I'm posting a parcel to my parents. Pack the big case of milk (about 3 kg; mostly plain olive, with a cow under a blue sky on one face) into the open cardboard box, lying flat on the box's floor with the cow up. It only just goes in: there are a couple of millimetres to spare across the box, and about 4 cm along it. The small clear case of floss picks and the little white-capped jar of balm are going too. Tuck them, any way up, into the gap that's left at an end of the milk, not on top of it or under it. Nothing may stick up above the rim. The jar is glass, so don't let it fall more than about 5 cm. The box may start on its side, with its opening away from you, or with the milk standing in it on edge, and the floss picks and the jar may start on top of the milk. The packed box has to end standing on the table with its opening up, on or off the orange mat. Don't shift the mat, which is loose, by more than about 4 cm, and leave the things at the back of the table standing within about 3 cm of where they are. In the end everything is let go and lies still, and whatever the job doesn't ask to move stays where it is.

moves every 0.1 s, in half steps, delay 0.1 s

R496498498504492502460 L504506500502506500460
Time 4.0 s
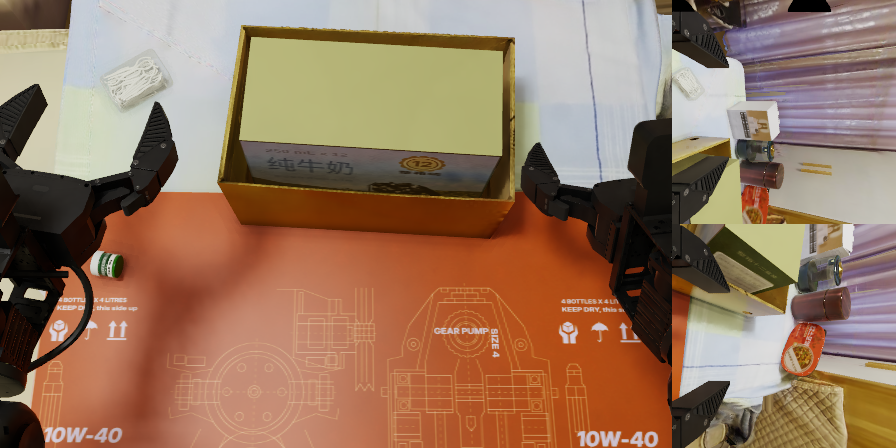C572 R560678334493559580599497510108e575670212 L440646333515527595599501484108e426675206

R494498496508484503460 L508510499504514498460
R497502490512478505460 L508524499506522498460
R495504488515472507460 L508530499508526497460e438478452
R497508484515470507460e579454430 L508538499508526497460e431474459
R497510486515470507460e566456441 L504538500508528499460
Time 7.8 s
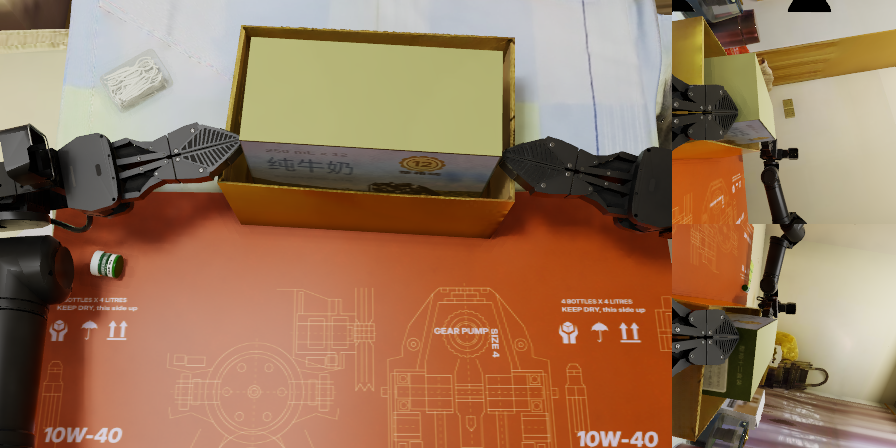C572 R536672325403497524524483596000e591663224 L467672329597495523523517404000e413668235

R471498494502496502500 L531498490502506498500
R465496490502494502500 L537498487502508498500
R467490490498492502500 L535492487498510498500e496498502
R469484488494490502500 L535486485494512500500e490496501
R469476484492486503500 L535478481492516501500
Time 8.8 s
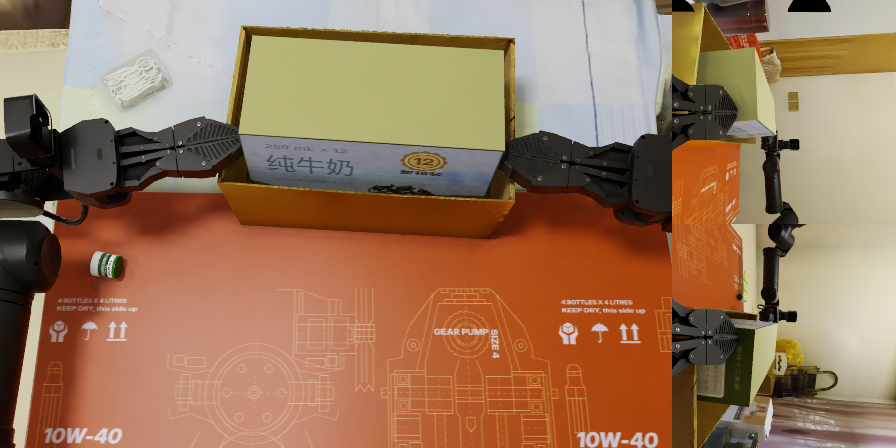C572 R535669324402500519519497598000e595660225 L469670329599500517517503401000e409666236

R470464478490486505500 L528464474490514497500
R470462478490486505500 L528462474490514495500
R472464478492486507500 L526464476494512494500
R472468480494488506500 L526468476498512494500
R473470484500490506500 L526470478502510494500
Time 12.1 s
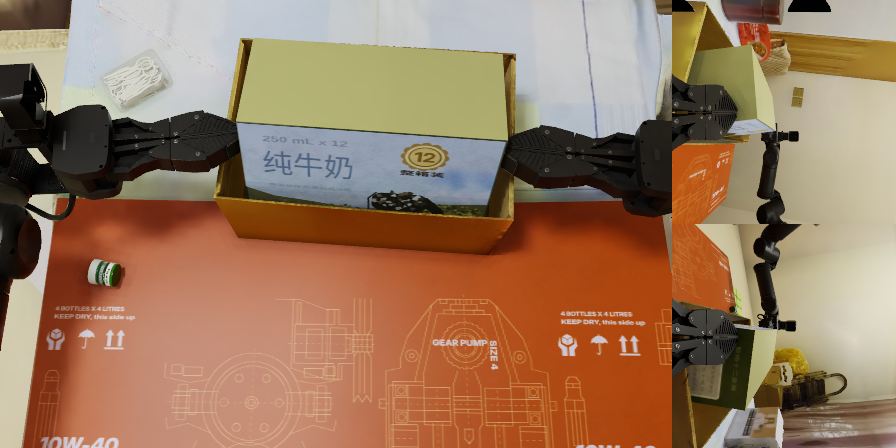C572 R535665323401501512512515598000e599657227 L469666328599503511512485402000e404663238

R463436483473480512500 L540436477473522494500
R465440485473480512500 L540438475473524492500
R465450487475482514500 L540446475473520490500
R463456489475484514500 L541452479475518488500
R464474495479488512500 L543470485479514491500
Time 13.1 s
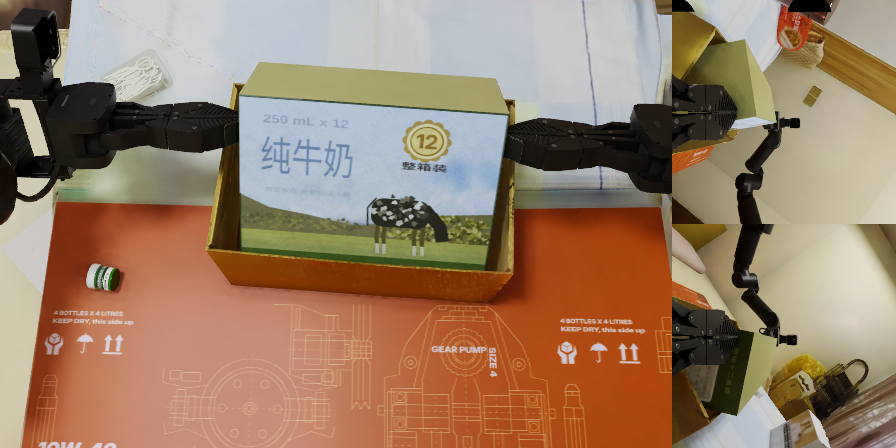C572 R535663325400498503502555584000e602651237 L469663330600506500504445416000e401656247

R469510490498498502500 L531508488498504496500
R471516492496498500500 L527514488
R479516493 L521512490498502500500
R484514495498498498500 L516512493
R490514497 L510512495
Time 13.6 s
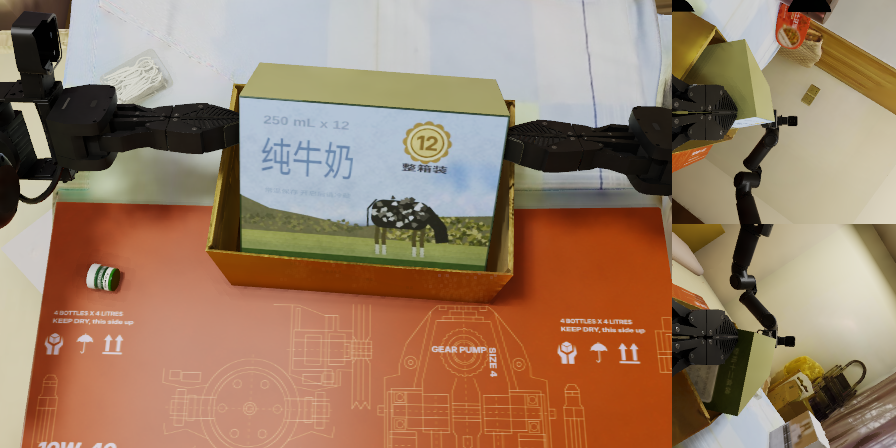C572 R535663325400496503501555584000e602651237 L469663329600504501503445416000e402656247

R494514496498500498500 L504512496496500502500
R498514498 L500512498
R502514498 L496512498
R504514500498502496500 L494512498
R502512500 L498510498
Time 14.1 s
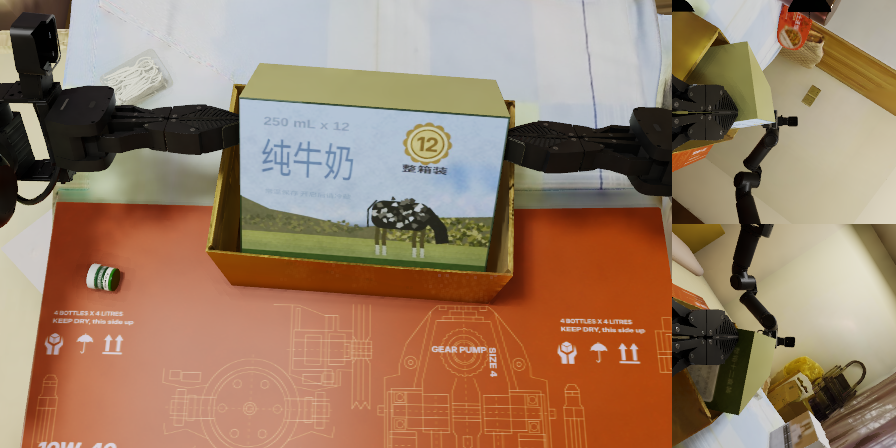C572 R536663324400496503500555584000e602651237 L468664329600505501503444417000e401656246

R500510498 L500506498
R498508498
R498508498
R498508498
R498508498
R498508498
R500506498
R500506498
R500506498
R498506498
R498504500
R500504500
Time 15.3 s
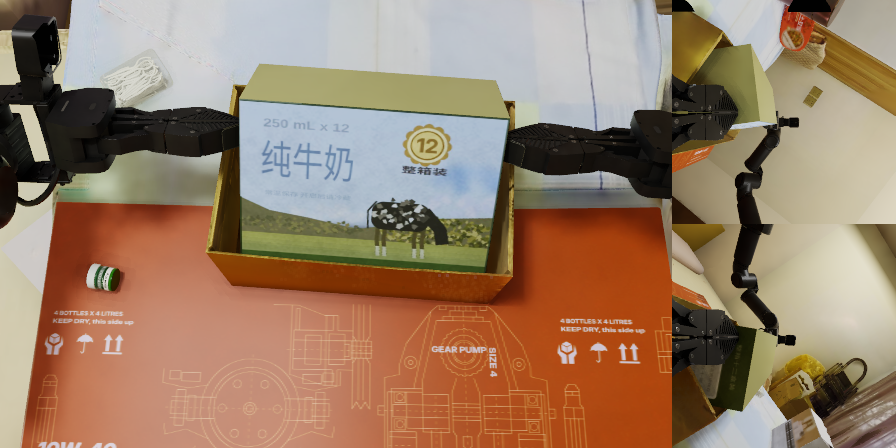C572 R536664324400497504502555583000e602651236 L468665329600505500503444417000e401656246

R500504500
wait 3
R500506496504500500500 L500502498506498502500
R499508492508502497500 L498504494514496501500
R499512486516504497500 L495508490520496501500
R501514480522504496500 L495510488522496500500
R500514476524504498500 L493510488524496500500
R503510480526504498500 L493512486526494500500
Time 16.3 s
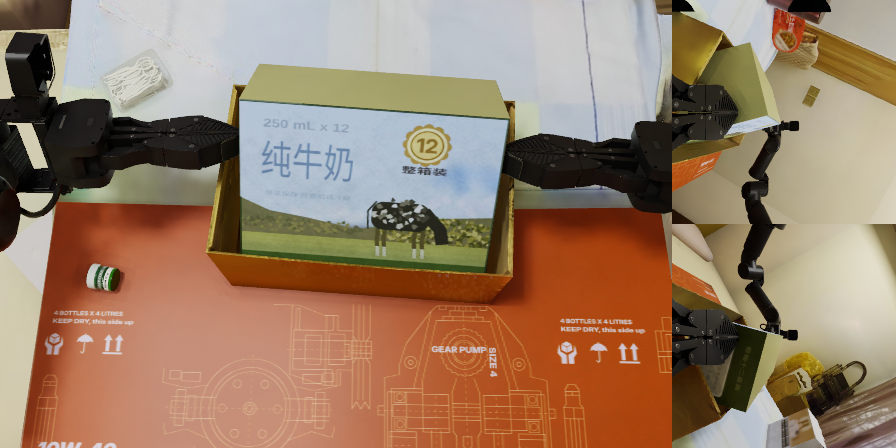C572 R536668322400500506506545589000e602653231 L467667327600506504506457410000e401659241

R503508482526506498500 L493512486526494500500
R505506482526506498500 L493512486526494500500
R505508482526506498500 L493510488526494498500
R503508482526506498500 L495512488526494498500
R501508484522506498500 L497512488522494498500
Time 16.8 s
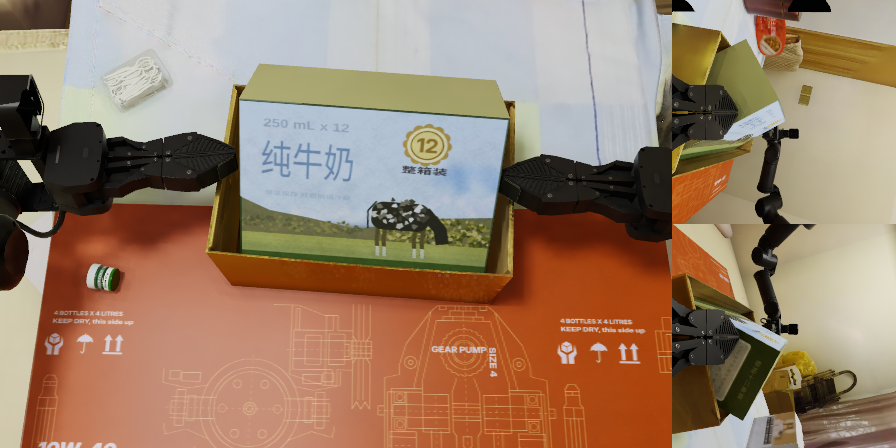C572 R536671317401501511511523597000e601657223 L466671324599505510511479403000e402662234

R499508488520506499500 L499512490520496499500
R497506490520504501500 L503510492520496499500
R495506492520504501500 L505510492518496497500
R497506492516504499500 L504510494514496497500
R497508492514502499500 L502508496512496497500
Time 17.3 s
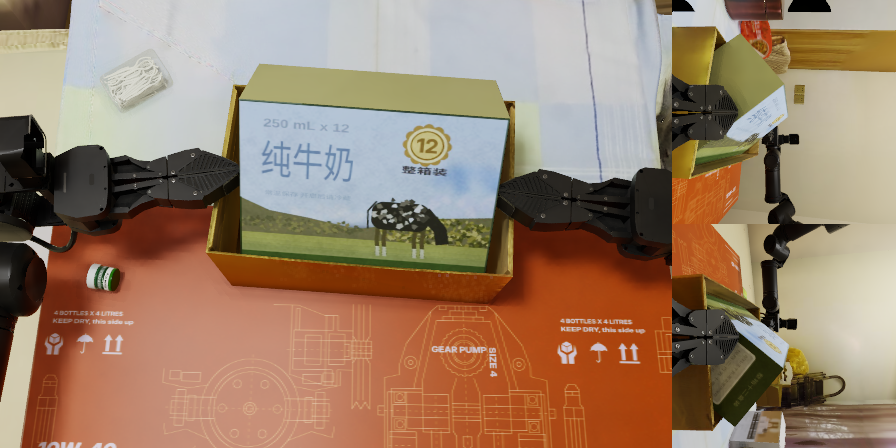C572 R535673315401500515515505599000e597660218 L467674321599502513514496401000e405666230

R487506491508500501500 L510502495508498497500
R479500491 L520500493504502498500
R473498490500496502500 L525498490
R467496488500494502500 L533496488502506498500
R465486490502492504500 L535488489504506496500
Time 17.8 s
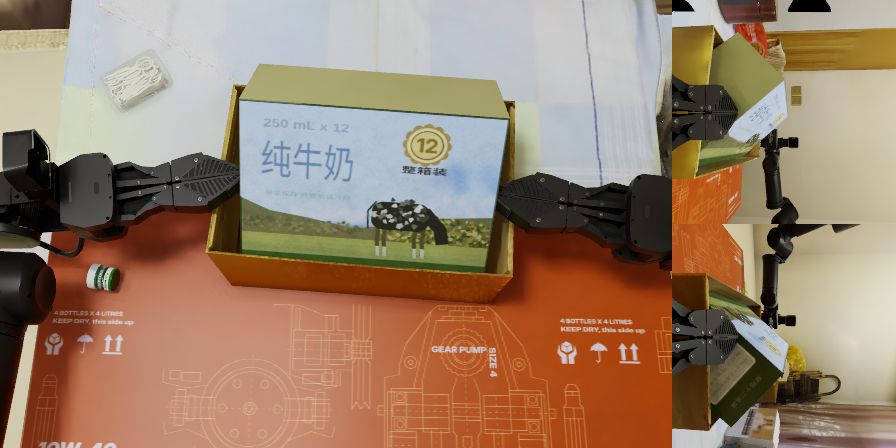C572 R535674314401500517517500599000e596661217 L468674320599500515515501401000e406667229

R463476491504492506500 L535478489504508496500
R464464497498490506500 L536466495498510496500
R462454503492488507500 L536452501492514497500
R465438511488484507500 L537438509488516495500
R465428513487484509500 L535428510488516495500
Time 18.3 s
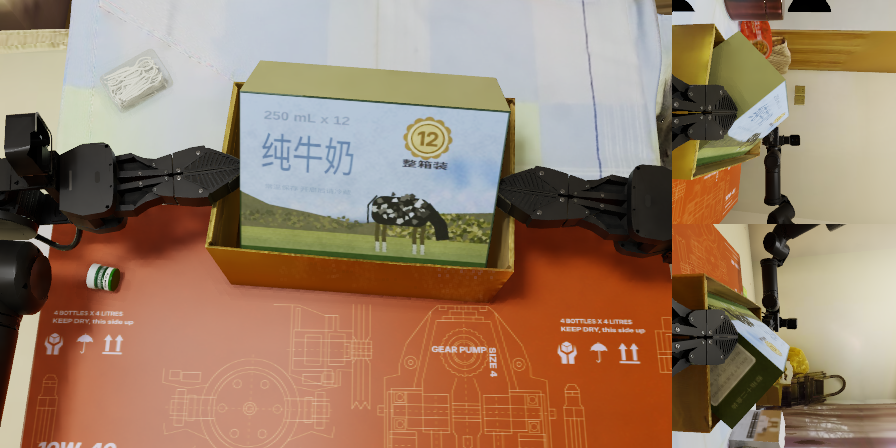C572 R534672316401501514514508599000e597660219 L468673322599503513513493401000e405665231

R467428510487484511500 L536426505487516493500
R467430508487484511500 L536428503485516493500
R468432504485484511500 L536430499483516491500
R468434502485486511500 L538430493485518491500
R470434496485486513500 L537430487485518491500
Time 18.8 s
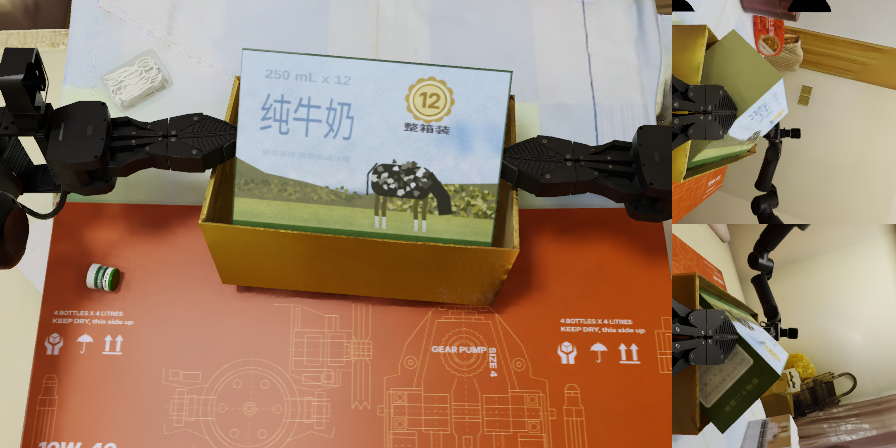C572 R534665321400501508508529596000e601655227 L468666328600506507509472404000e402661239

R469434492485486513500 L535428483485518491500
R469434488485484513500 L535428479485518489500
R469436486487484515500 L534430475487516489500
R469438482487484515500 L534432471487516489500
R468440480485484515500 L534432469487516489500
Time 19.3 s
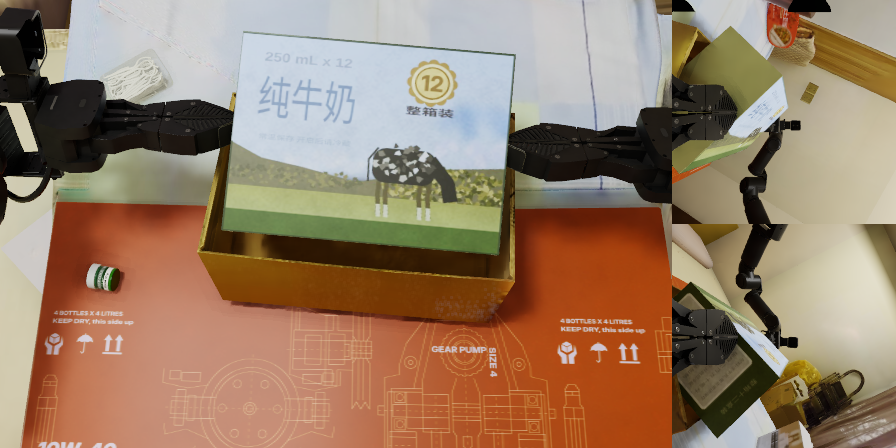C572 R534658321400497502500547588000e604651232 L468659328600507501504453412000e399656244

R470444470489484513500 L535438455491516487500
R469450460495486512500 L534442441495516484500
R468458448501486510500 L531454426499516482500
R470462444505488508500 L532460421503514480500
R471464458505490508500 L534462439505512482500
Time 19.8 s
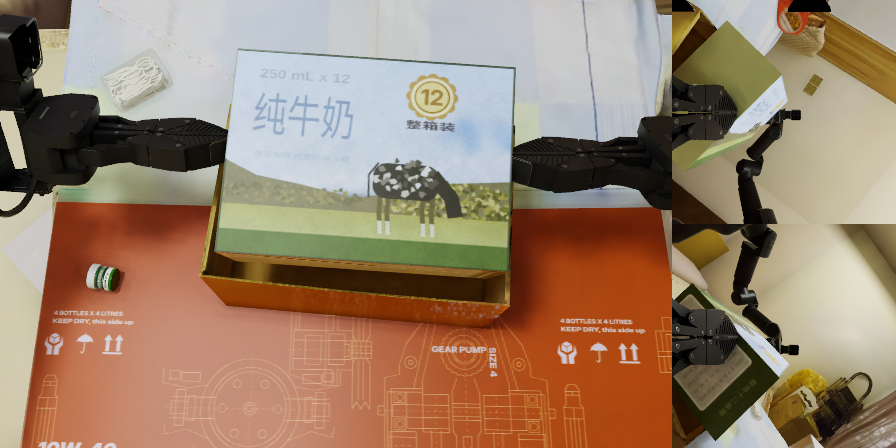C572 R534654314400495496494556583000e606649232 L468655319600503496498444417000e396656241

R473466460505492510500 L534460445507512485500
R475466458505492512500 L534460447507512485500
R475464456505490512500 L534462447507514485500
R475464462507490510500 L535462453507512485500
R475462466507492510500 L533460459507510487500
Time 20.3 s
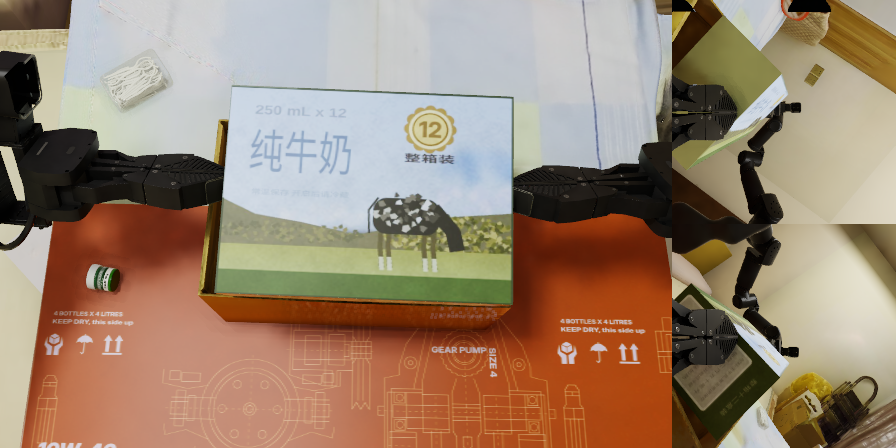C572 R534655307400495494492557582000e608649226 L467655311600500493494444418000e394658234

R478464468507492512500 L533462463505510488500
R478466470505492512500 L534464465505510488500
R478466470505492512500 L532464466505510488500
R480464469505492512500 L530464466507510487500
R480464471507492510500e506496494 L530462470507510487500
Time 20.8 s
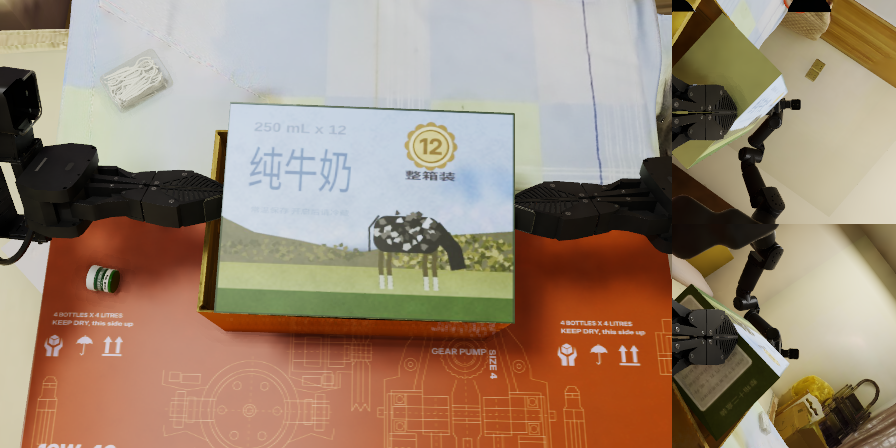C572 R534655303400494493491557582000e609649223 L467655306600498491492444418000e394658231

R478464480507492510500e504496498 L530462476505510490500
R479466483505494510500 L531464480505508490500
R479468483505494510500 L529464482505508490500
R479466485505494510500 L529464482505508490500
R477466486505492510500 L529464482505508490500
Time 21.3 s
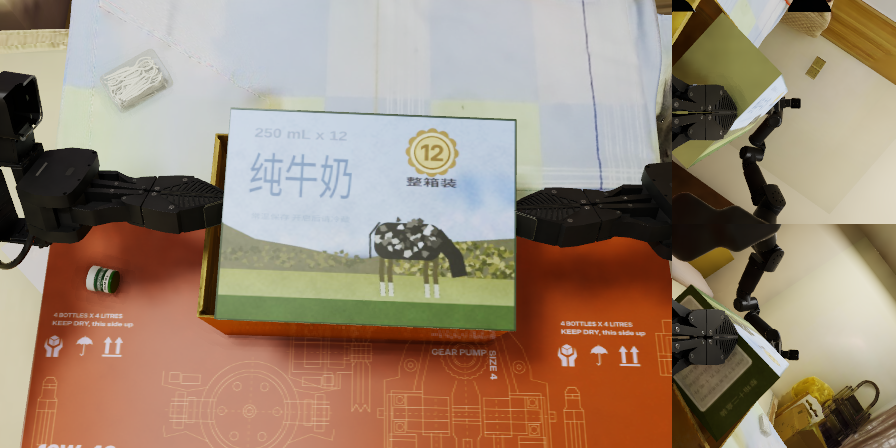C572 R534655302400494493491556582000e610648222 L468655305599498490491444418000e393658230

R477464486505492510500 L529464482505508490500
R477466486505492510500 L529464482505508490500
R477468486505494510500 L529464482505508490500
R477468486505494510500 L529464482505508490500
R477468486505494510500 L529464482505508490500
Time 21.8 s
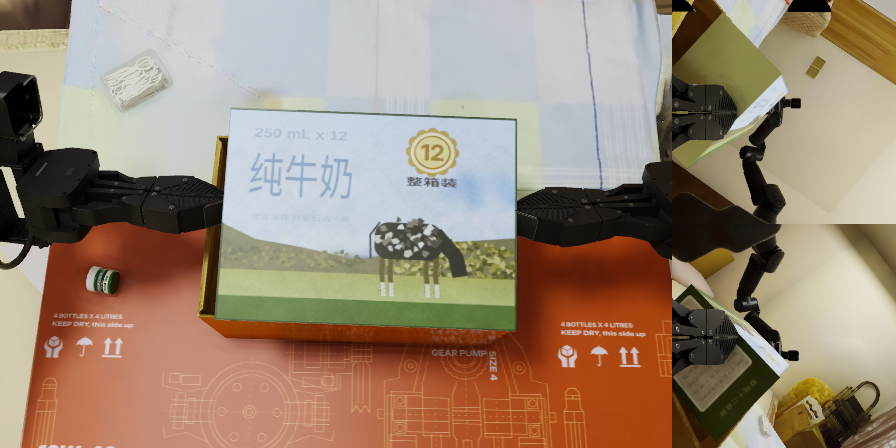C572 R534654302400494492490556582000e610648222 L468655305599498490491444418000e393658230

R477466488505494510500 L529464482505508490500
R477466488505494510500 L529464482505508490500
R477466488505494510500 L529464482505508490500
R500500500500500500500 L500500500500500500500
hold
R496490506 L504490506
R492474505505496508500 L513476511504504494500
R491470513505496508500 L514478521504504494500
R490474507505498508500 L513478511504504494500
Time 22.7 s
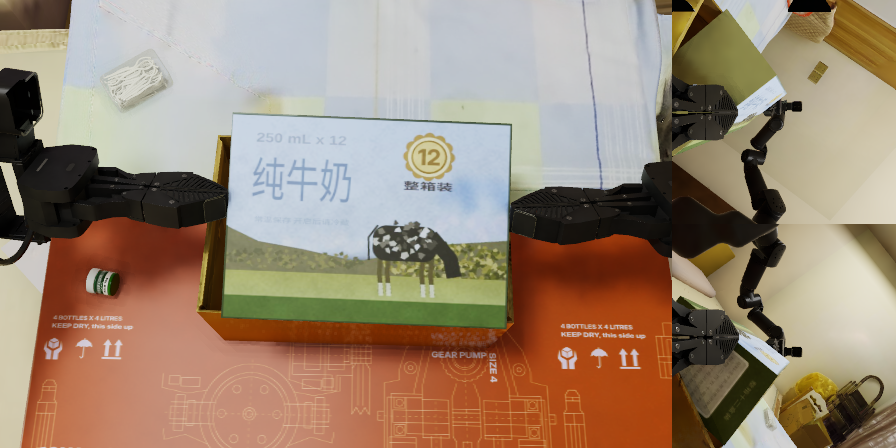C572 R535657304400497493492558581000e610648223 L467657308600500491493442419000e393658231

R492476503504498506500 L510476501504502494500
R492476499504498506500 L510478495504502494500
R494478498504498506500 L510478495504502494500
R494480500504498506500 L510480497504504494500
R494480500504498506500 L510480497504504494500
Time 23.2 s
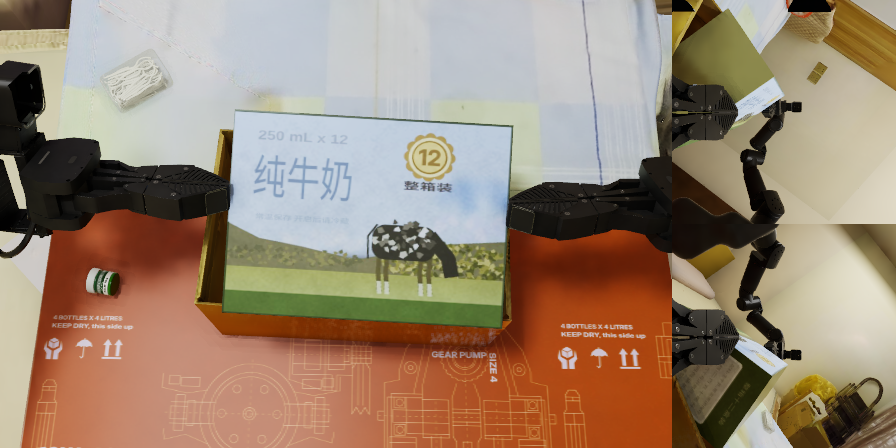C572 R534656304400496492491558581000e610648224 L467657309600499491492442419000e394657233

R496482500 L510480497504502496500
R498492500 L508480499506502496500
R500494500 L502492502
R500494500 L498496502
R500494502 L500496502
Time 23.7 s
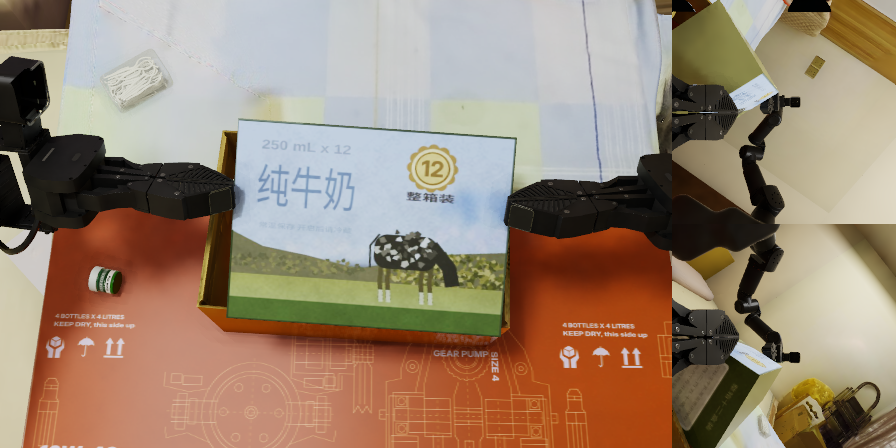C572 R534654304401494491489556582000e610648224 L469655308599497489489444418000e394658234

R500494502 L500496502
R500494500 L500496502
R500494500 L498496502
R500494500 L498496502
R500496500 L500496502
R500496502 L500496502
L500496502
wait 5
R504500498508504497500 L496500500508496501500
R508500497516508497500 L492500499514494501500
R512502493524512496500 L488504495524490502500
R516504493530514494500 L486508495530488504500
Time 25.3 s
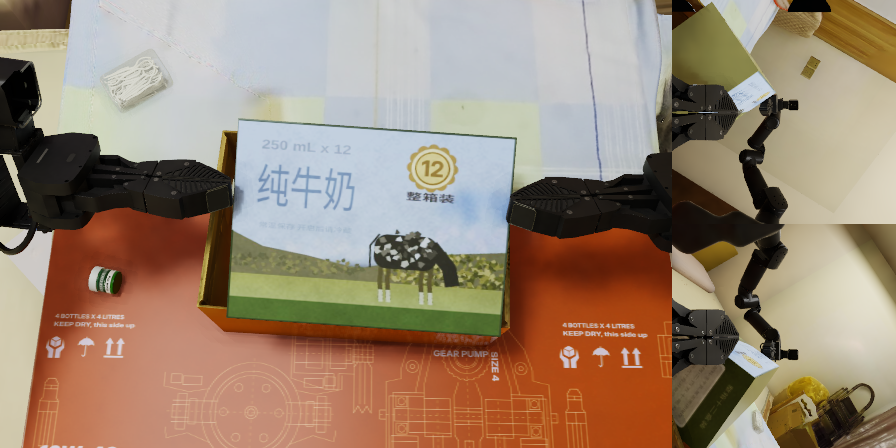C572 R534654304400495495493549587000e610649221 L468654308600498492492451413000e394658232

R515506491532514494500 L486508495532488506500
R513506491532514496500 L486508495532486504500
R509512491532514496500 L490512495532486502500
R507516491534514496500 L493518492532486500500
R503518492534516498500 L498520494532486498500
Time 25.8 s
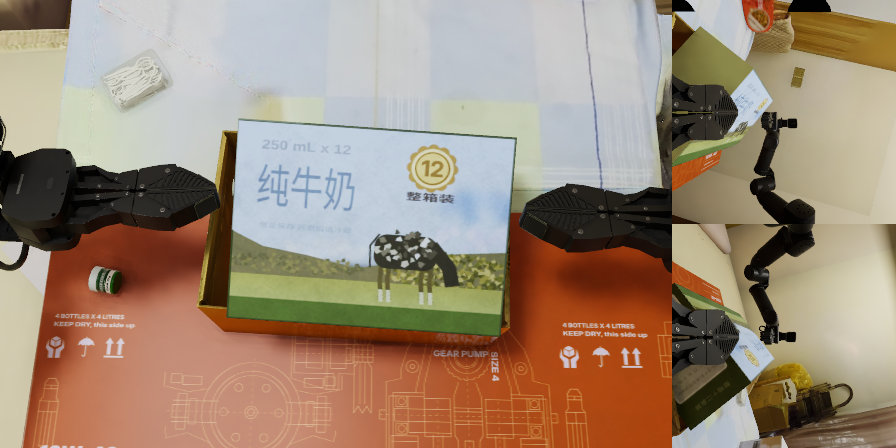C572 R537655303400500506506521598000e608652210 L465655308600501504504480402000e395661222

R499520492532516500500 L500524494532486498500
R497522492532514500500 L500526494532486498500
R500524494532514500500 L500528494532486498500
R500524494532516500500 L500526496530486496500
R500522496528514500500 L500524496526488496500
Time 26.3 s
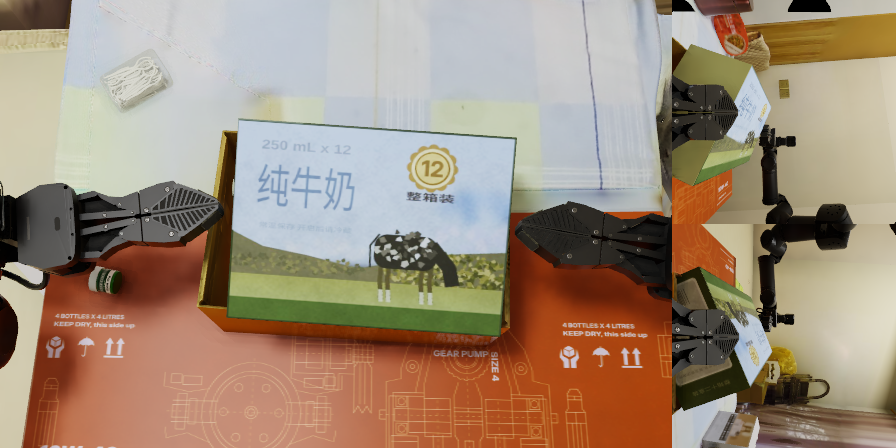C572 R537660301402497519519490598000e599658202 L465660307599496516516510402000e402667214

R502516498518510501500 L500520496518492499500
R502514498516508499500 L500516496516492499500
R500514496520510499500 L500516496520490499500
R500514496520510501500 L500518496518492499500
R502514498516508501500 L500516498514494499500
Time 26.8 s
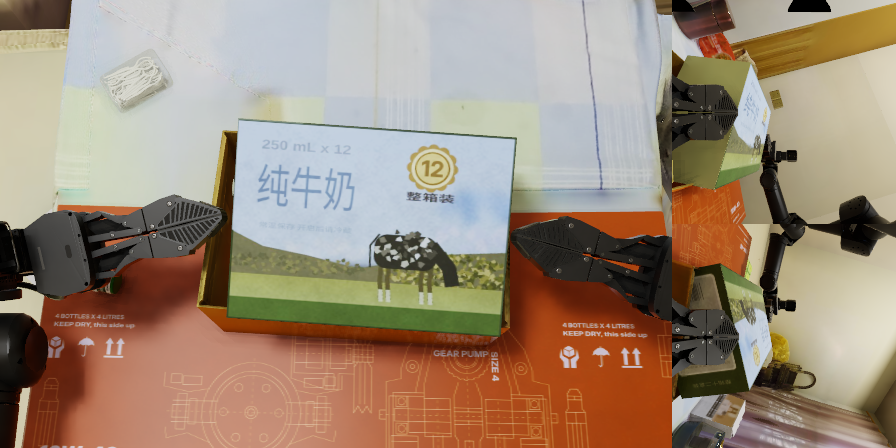C572 R537664300404493527528471592000e591663199 L465664306597490523525528407000e409671212

R502512500514506499500 L500514498514494499500
R502506500508504499500 L500508498508496499500
L498506500
hold
hold
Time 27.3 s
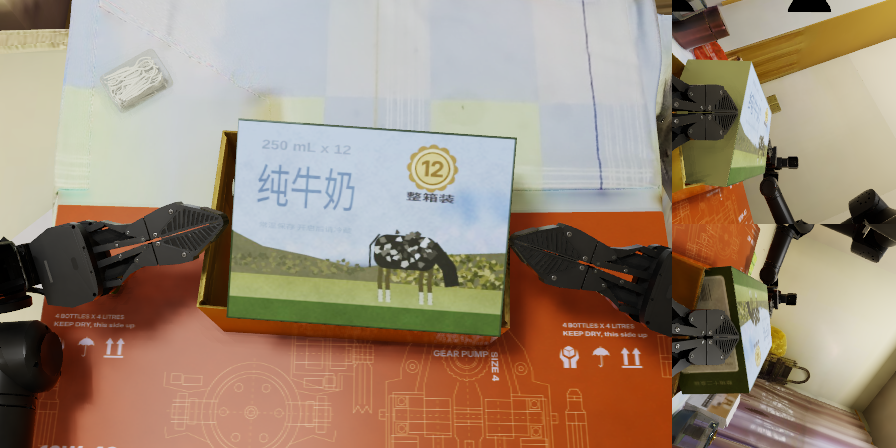C572 R537666300405491530531464588000e586665198 L465666306596487525528535411000e413672212

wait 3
R492504503 L508504499
R484508505 L516508501
R478504502 L522504498
R476498498502496500500 L524500494500502498500
R474494496 L524498492
R469494494502494502500 L529498490502504498500e492498501
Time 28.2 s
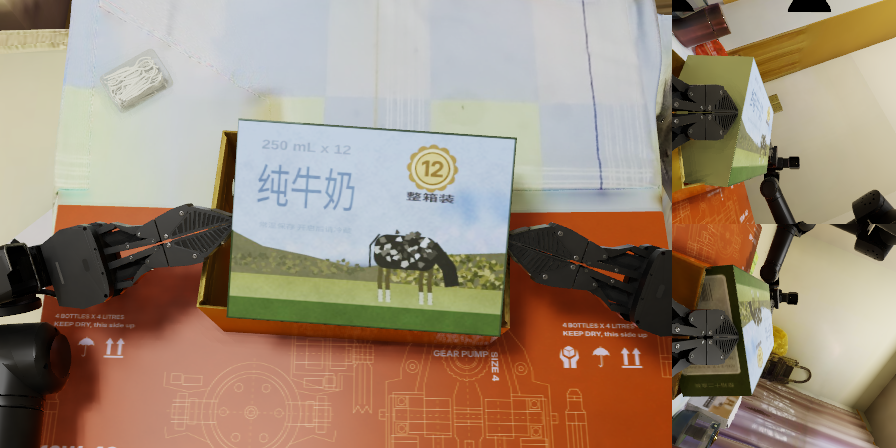C572 R535667301405492530531464588000e585666198 L467667306596488526528535411000e414672211

R467486492502494504500 L529490490504506498500e488496503
R467478492504492504500e507498508 L531482488504508498500
R469472492500488502500e521492511 L529476488500512500500
R469468488494482498500 L527470486494518502500
R469462486492478499500 L527464484492522503500
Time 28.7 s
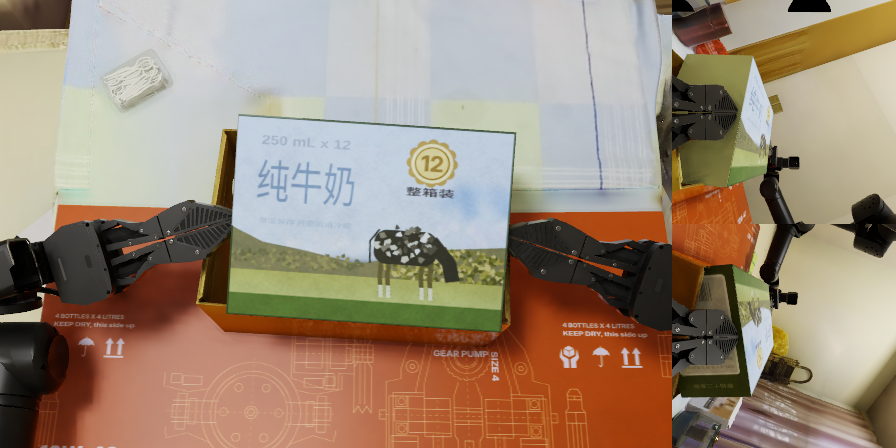C572 R535666302405493529530467589000e588664199 L468666307596489525527532409000e411671212

R471458486492478501500 L527460482492522503500
R471458486490478501500 L527460484490522503500
R473456486490476501500 L525458484490522501500
R471456484490478501500 L525458486490520499500
R473456486488480503500 L525456486490520499500
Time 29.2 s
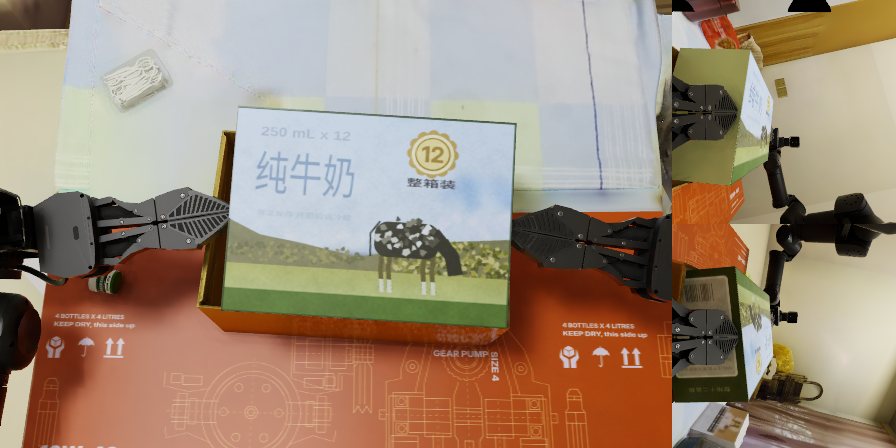C572 R534662302402499518518480596000e596660203 L468662307599497514514520403000e403668216

R473456488488482505500 L525458484488520499500
R475456486486482505500 L525458482486518497500
R475458484486484505500 L525460482488516497500
R475460484488486507500 L525462480490516497500
R476466480494490506500 L522468476494514494500
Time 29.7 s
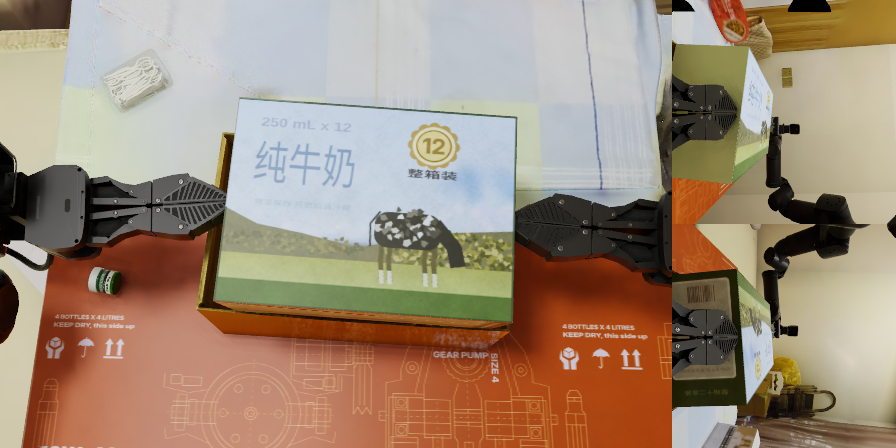C572 R534658302400501510510496599000e603656207 L468658307600500505505504400000e399664221

R476470474498490506500 L522472470498510494500
R476482476500492506500 L524484470500508494500
R474490480500492506500 L526492474500508494500
R475502486501494508500 L529506480499506492500
R473514490499494508500 L529516484497506492500
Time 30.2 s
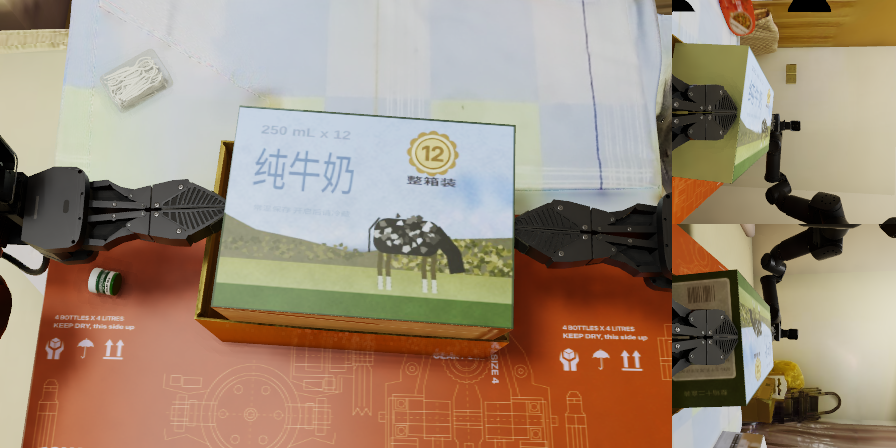C572 R534659300400501508508501600000e604655206 L468659305600501504504499400000e397663220

R477526492501498508500 L533528486500504494500
R481524493504502506500 L537528485504504494500
R481508491505500508500 L537514485504504494500
R487502491505500508500 L541506487504506494500
R491498491507500508500 L543500487505506492500
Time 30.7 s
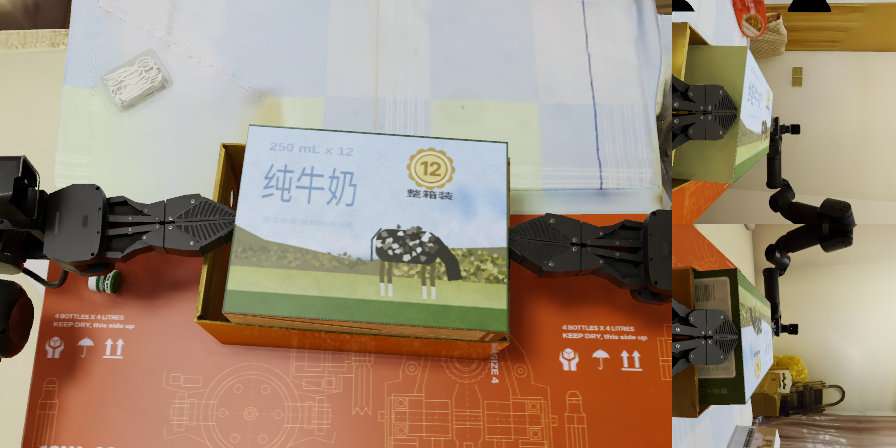C572 R535669301401502512512503599000e601657205 L469669306600502506506497400000e400665219

R493500490504502506500 L543500487505506492500
R491494491504500506500 L543494487504506494500
R489488493506500506500 L539488487506508494500
R489486493506500506500 L537486489506508494500
R492486495506500506500 L537486489506506494500
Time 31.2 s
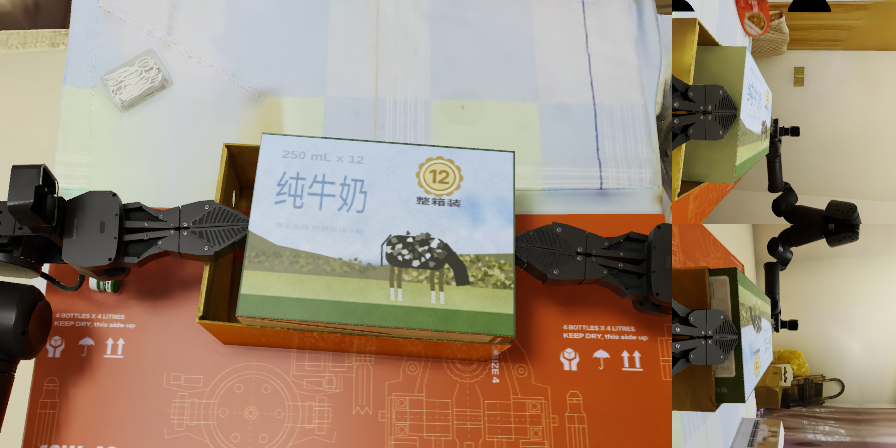C572 R538673300401502517517503599000e599658203 L471673306600501505505497400000e403667220

R490486495506498506500 L535488487506506494500
R486482495504496506500 L531484488504506494500
R483476493506496506500 L525480488504506494500
R483474493506496506500 L523478488504506494500
R484474495506496506500 L523476488506506494500
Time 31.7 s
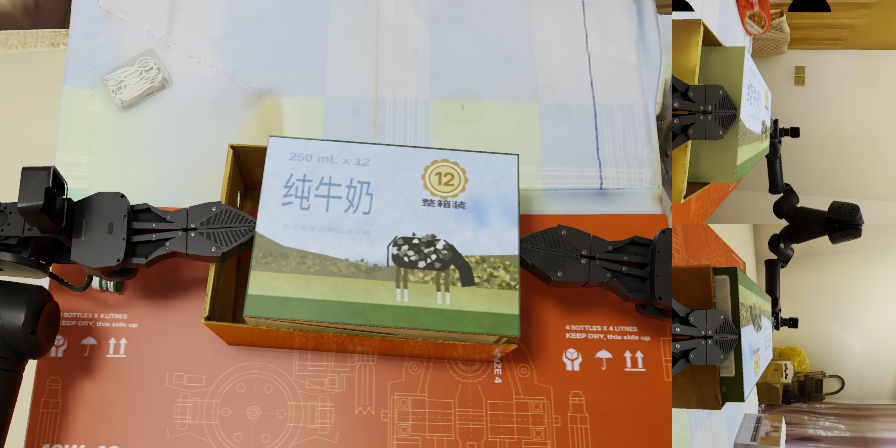C572 R539675301402502519519503598000e599658202 L473675306600501505505497400000e404667220

R484476495506496506500 L521476490506506494500
R484476495506496506500 L519478491506506494500
R484476495504496506500 L519478491506504494500
R486476497504496506500 L519476491504504494500
R486476497504496506500 L519476491504504494500
R486474495506496506500 L519474491506506494500
R486474495506496506500 L519474491506506494500
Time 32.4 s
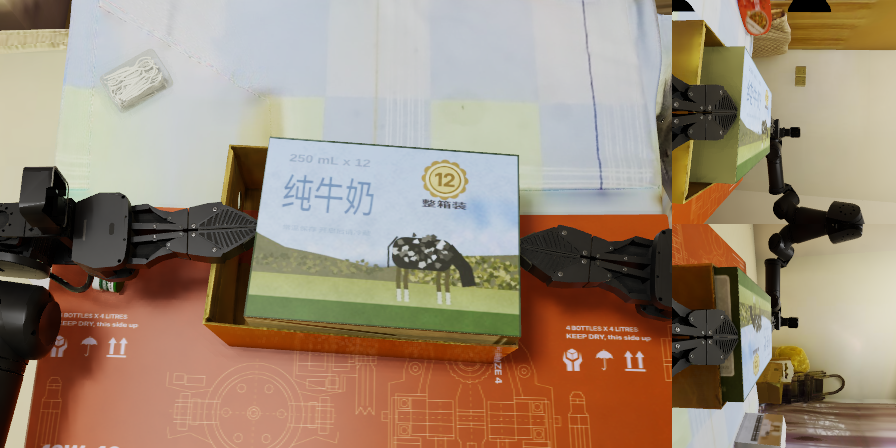C572 R539675301402502519519503598000e599658202 L473675306600502505505497400000e404667220

R484474495506496506500 L519474491506504494500
R484474495506496506500 L520476493506504494500
R484474495506496506500 L519474491506504494500
R484474495506496506500 L517474491506506494500
R484474497506496506500 L517474491506506494500
R484474497506496506500 L518474493506504494500
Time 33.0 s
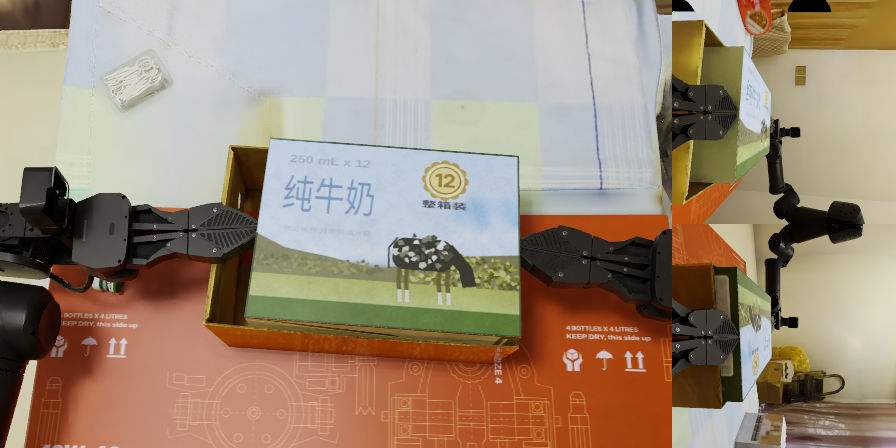C572 R539675300402502519519503598000e599658202 L473675306600502505505497400000e404667220

R484474497506496506500 L520474493506504494500
R484474497506496506500 L520474493506504494500
R484474495506496506500 L519474491506504494500
R484474495506496506500 L519474491506504494500
R484474497506496506500 L517474491506506494500
R484474497506496506500 L517474491506506494500
R484474497506496506500 L518474493506504494500
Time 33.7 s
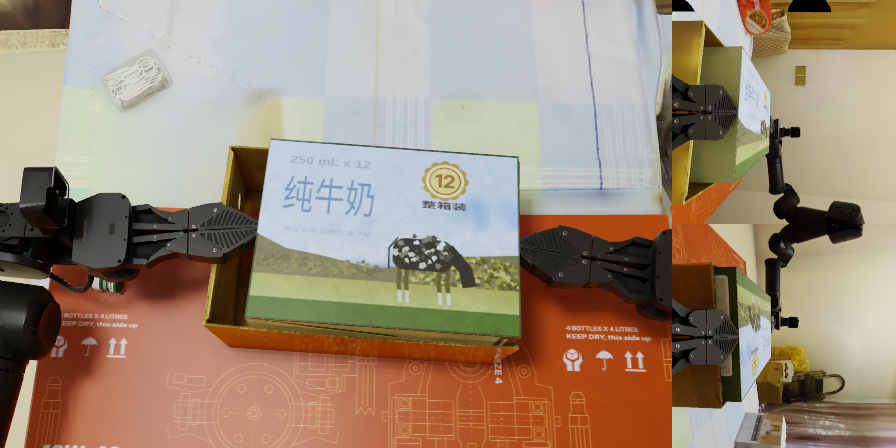C572 R539675300402502519519503598000e599658202 L473675306600502505505497400000e404667220

R484474497506496506500 L518476493506504494500
R484474497506496506500 L518476493506504494500
R484474497506496506500 L518476493506504494500
R484474497506496506500 L520476493506504494500
R484474497506496506500 L520476493506504494500
R484474497506496506500 L518474493506504494500
R484474497506496506500 L518474493506504494500
R484474497506496506500 L518474493506504494500
R484474497506496506500 L518474493506504494500
R484474497506496506500 L520474493506504494500
R484474497506496506500 L520474493506504494500
R484474497506496506500 L517474491506504494500
R484474497506496506500 L517474491506506494500
R484474497506496506500 L517474491506506494500
R484474497506496506500 L518474493506504494500
R484474497506496506500 L520476493504504494500
R484474497506496506500 L520476493504504494500
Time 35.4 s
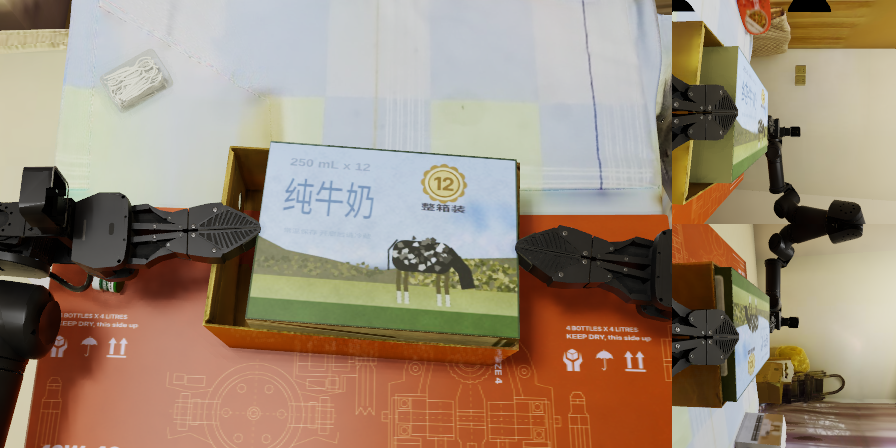C572 R539675300402502519519503598000e599658202 L473675306600502505505497400000e404667220

R484474497506496506500 L520474493506504494500
R484474497506496506500 L519474491506504494500
R484474497506496506500 L519474491506504494500
R484474497506496506500 L517474491506506494500
R484474497506496506500 L517474491506506494500
R484474497506496506500 L518474493506504494500
R484474497506496506500 L518474493506504494500
R484472497506496506500 L518474493506504494500
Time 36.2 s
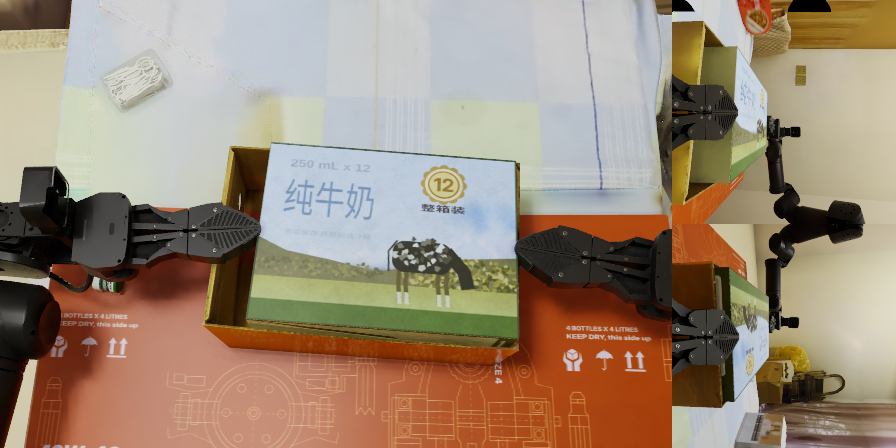C572 R539675300402502519519503598000e599658202 L473675306600502505505497400000e404667220

R484474497506496506500 L519474491506504494500
R484474497506496506500 L519474491506504494500
R484474497506496506500 L518474493506504494500
R486474497506496506500 L516474493506504494500
R486474497506496506500 L516474493506504494500
R486474497506496506500 L514474493506504494500
R488474499506496506500 L514474495506504494500
R488474499504496506500 L514474495506504494500
R488474499506496506500 L514474495506504494500
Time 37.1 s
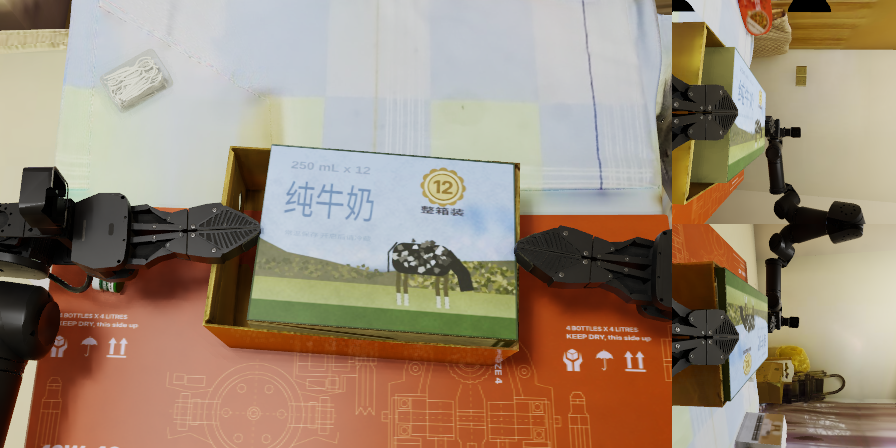C572 R540675301402502519519503598000e599659202 L473676306600502505505497400000e404667220

R488474499506496506500 L514474495506504494500
R488474499506496506500 L514474495506504494500
R494494500 L510490497
R496498498
R496498498
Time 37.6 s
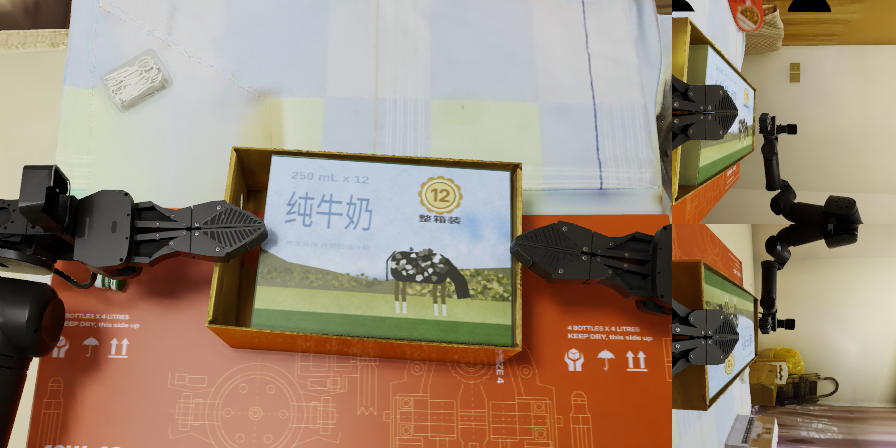C572 R538672301402499518518500598000e599659203 L474672305600499503503499400000e404667221

R496498498
R496498498
R496498498
R496498498
R496498498
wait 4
R522492504 L486486501500500500540
R547484507 L472472500500500500540
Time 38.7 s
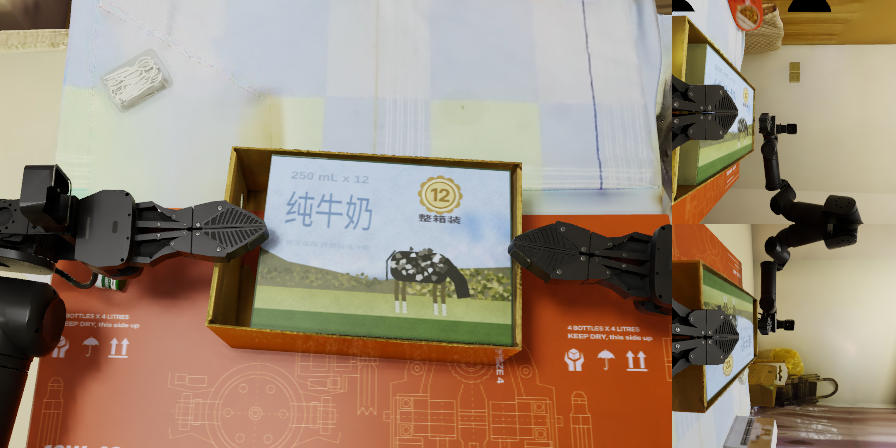C572 R538671300401498517517500599000e599659203 L474672305600499503503499400003e404667221

R567478513 L464468501500498500540
R569478515 L470474498500500500527
R545486511 L482488499500500502515
R539488509 L492498501500500502508
R539486507e527478508
